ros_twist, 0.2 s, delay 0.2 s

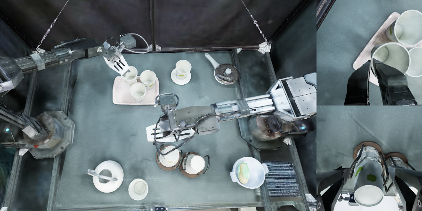R -67 -42 177, -1 -1 -100, 8 -100 1, 61. L 264 136 107, 15 -30 -94, -78 -62 7, 1. Camera -175 9 838, 34 -2 -94, -4 -100 1

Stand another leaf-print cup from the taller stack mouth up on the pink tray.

right_twist: {linear: {x: 0.000, y: 0.001, z: 0.001}, angular: {x: 0.00, y: 0.00, z: 0.00}}
right_gripper: {position: 0.061}
left_twist: {linear: {x: 0.002, y: 0.002, z: 0.003}, angular: {x: 0.00, y: 0.00, z: 0.00}}
left_gripper: {position: 0.000}
